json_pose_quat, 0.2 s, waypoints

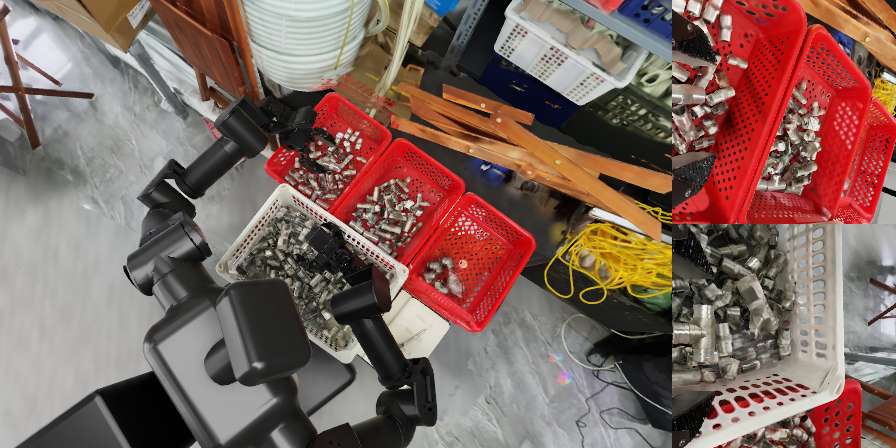R 254 163 81, -16 65 -74, 97 24 1, 71. L 440 313 106, 38 -64 -67, -81 -58 10, 49. Camera 198 -39 1254, 12 16 -98, 80 -60 0
{"right": {"position": [0.254, 0.163, 0.081], "rotation": [0.280, -0.572, -0.737, -0.225], "gripper": 0.071}, "left": {"position": [0.440, 0.313, 0.106], "rotation": [0.225, 0.822, -0.398, 0.340], "gripper": 0.049}}

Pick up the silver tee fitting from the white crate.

{"right": {"position": [0.250, 0.171, 0.064], "rotation": [0.282, -0.574, -0.737, -0.222], "gripper": 0.068}, "left": {"position": [0.440, 0.286, 0.153], "rotation": [0.330, 0.813, -0.343, 0.336], "gripper": 0.050}}
